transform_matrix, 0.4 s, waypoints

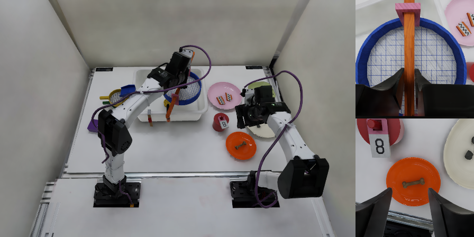R 265 -276 148, 45 15 -88, 26 -96 -3, 55. L 429 11 255, 74 -25 -62, -32 -95 0, 14. Camera -201 36 959, 52 0 -85, -1 -100 0
right matrix: 0.853 0.264 0.450 0.265 0.220 -0.964 0.149 -0.276 0.473 -0.029 -0.880 0.148; gripper: 0.055
left matrix: 0.591 -0.319 0.740 0.429 -0.196 -0.948 -0.252 0.011 0.782 0.003 -0.623 0.255; gripper: 0.014

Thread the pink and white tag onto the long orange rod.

right matrix: 0.846 0.239 0.477 0.281 0.197 -0.971 0.137 -0.246 0.496 -0.022 -0.868 0.138; gripper: 0.056
left matrix: 0.618 -0.078 0.782 0.484 -0.049 -0.997 -0.061 0.030 0.785 -0.001 -0.620 0.226; gripper: 0.000
